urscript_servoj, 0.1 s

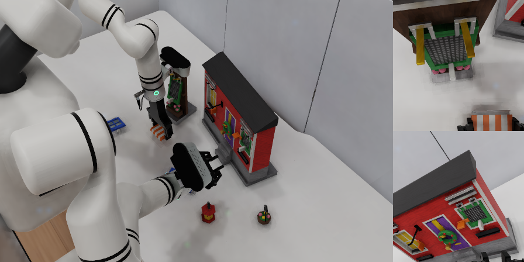R joints -4 105 -155 -105 -59 47 120, 344 -112 142, 86 21 -46, -5 -87 -50, 22. L joints -62 -94 -31 -69 -66 64 117, 351 136 44, 8 0 -100, 2 -100 0, 54. Camera -104 -627 989, 41 54 -73, 80 -60 0
servoj([-0.0735, 1.8278, -2.7073, -1.8404, -1.0237, 0.8168, 2.0894]) # right
rq_move(165) # right
servoj([-1.0778, -1.6463, -0.5483, -1.2056, -1.1549, 1.1158, 2.0366]) # left
rq_move(33) # left

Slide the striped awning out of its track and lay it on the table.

servoj([-1.0525, -1.6343, -0.5379, -1.2175, -1.1462, 1.0987, 2.0496]) # left
rq_move(41) # left
